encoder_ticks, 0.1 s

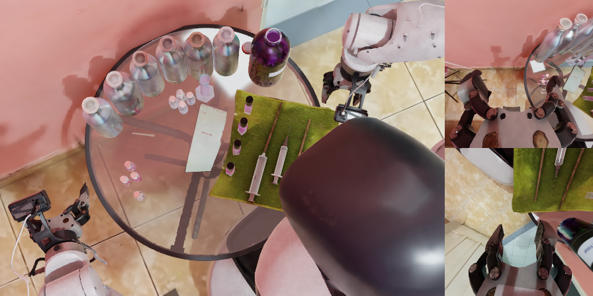R joints 32 -18 -57 -114 -91 -57 -9, 255 -296 106, -19 24 -95, 79 61 0, 67. L joints 88 -76 -112 -118 57 -24 -64, 458 347 233, 80 -21 -56, -25 -97 1, 120. Camera 172 130 1389, 13 -10 -99, -63 -78 0
2407,1846,1399,752,1014,1404,1948,67,3050,1186,771,705,2695,1769,1320,120

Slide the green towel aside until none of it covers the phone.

done
